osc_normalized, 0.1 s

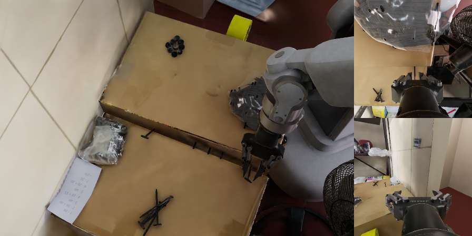R 422 -329 197, 93 28 -25, 29 -96 1, 102. L 485 199 26, 29 27 -92, -70 71 -1, 22. Camera 744 373 961, -16 -37 -92, -92 40 0

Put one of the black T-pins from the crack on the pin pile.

[0.000, 0.000, 0.000, 0.000, 0.000, 0.000, -1.00, 0.000, 0.000, 0.006, 0.000, 0.000, 0.000, 1.00]
